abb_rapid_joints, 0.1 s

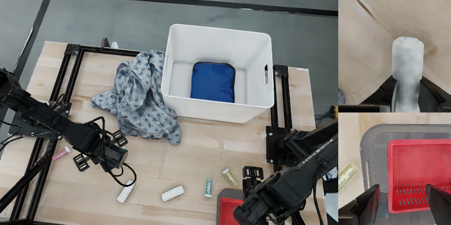R joints 48 87 59 -56 -6 -134, -211 -278 114, -15 0 -99, -99 -1 15, 45. L joints -19 98 53 -47 0 28, -96 210 38, 2 3 -100, -65 76 1, 17. Camera -230 -25 873, 36 3 -93, 11 -99 2
T_ROB_R: MoveAbsJ [48.4,86.8,59.5,-56.4,-5.9,-133.7], vmax, fine, tool0;
T_ROB_R: g_MoveTo 45.4;
T_ROB_L: MoveAbsJ [-19.0,97.9,53.3,-46.7,0.5,28.4], vmax, fine, tool0;
T_ROB_L: g_MoveTo 16.5;

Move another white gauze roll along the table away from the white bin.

T_ROB_R: g_MoveTo 46.1;
T_ROB_L: MoveAbsJ [-20.6,98.2,53.7,-46.8,0.5,26.9], vmax, fine, tool0;
T_ROB_L: g_MoveTo 7.6;
